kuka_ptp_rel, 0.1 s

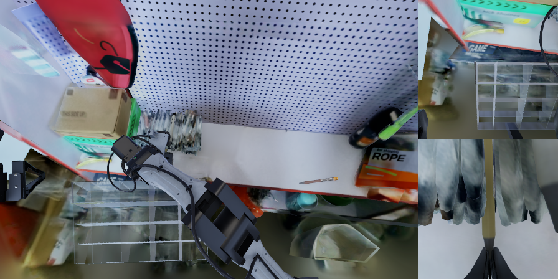R joints 48 139 113 -46 27 53, 415 116 25, 52 -9 -85, -17 -99 0, 4. L joints 34 84 103 -87 15 31, 266 358 297, 45 -1 -89, 0 -100 1, 98. Camera 108 -30 706, 48 -2 -88, -5 -100 0

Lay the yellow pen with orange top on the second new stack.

R: PTP_REL {A1 -0.03, A2 -0.10, A3 -0.12, A4 -0.08, A5 -0.18, A6 -0.01}
R: GRIP(0.0)
